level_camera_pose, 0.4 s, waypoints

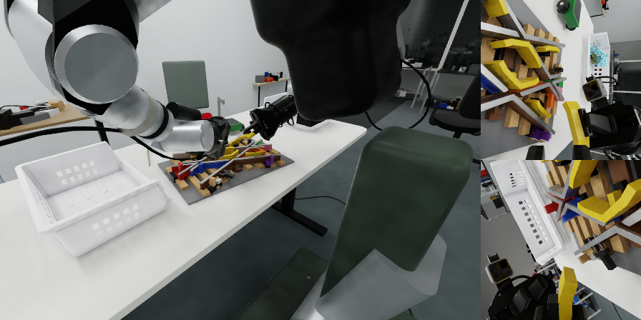R 27 298 748, -81 40 -42, 48 87 -10, 16. L -55 283 659, 29 40 87, 26 -91 33, 22. Camera 447, 0 48 88, 100 0 0
R507574437419540458548587490016 L486571415529540587526409533022

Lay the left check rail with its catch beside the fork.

R503573436415534459544588481000 L486570415532534588506406534021
